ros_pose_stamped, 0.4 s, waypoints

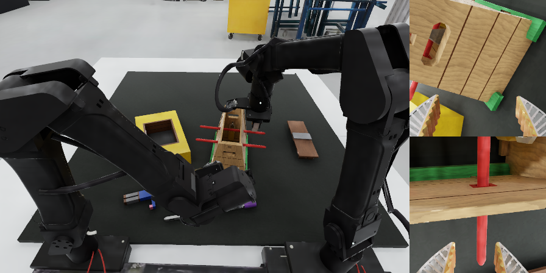R 355 -143 135, 21 -4 -98, 97 -12 22, 25. L 175 -33 104, 85 -24 -48, -53 -37 -76, 51. Camera -208 -4 563, 76 3 -65, 4 -100 0
right_pose: {position: {x: 0.3548, y: -0.1426, z: 0.1351}, orientation: {x: 0.747, y: 0.656, z: 0.066, w: 0.088}}
right_gripper: {position: 0.0246}
left_pose: {position: {x: 0.1751, y: -0.0328, z: 0.1042}, orientation: {x: -0.677, y: 0.528, z: -0.474, w: 0.194}}
left_gripper: {position: 0.0506}

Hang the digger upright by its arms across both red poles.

right_pose: {position: {x: 0.3540, y: -0.1406, z: 0.1475}, orientation: {x: 0.747, y: 0.653, z: 0.085, w: 0.092}}
right_gripper: {position: 0.0255}
left_pose: {position: {x: 0.1680, y: 0.0210, z: 0.1022}, orientation: {x: -0.730, y: 0.556, z: -0.375, w: 0.129}}
left_gripper: {position: 0.0501}
